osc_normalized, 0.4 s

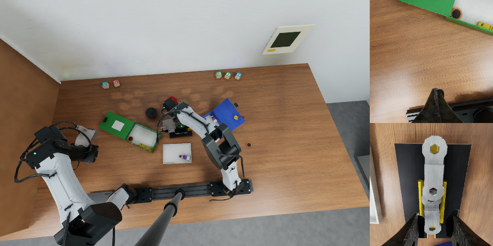R 332 -18 59, 3 2 -100, 100 4 3, 35. L 200 362 214, 20 -4 -98, -20 -98 0, 0. Camera 55 -27 896, 34 -2 -94, -8 -100 -1

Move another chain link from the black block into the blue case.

[0.002, -0.002, -0.009, 0.001, 0.005, 0.002, 0.69, 0.000, 0.000, 0.000, 0.000, 0.000, 0.000, 1.00]
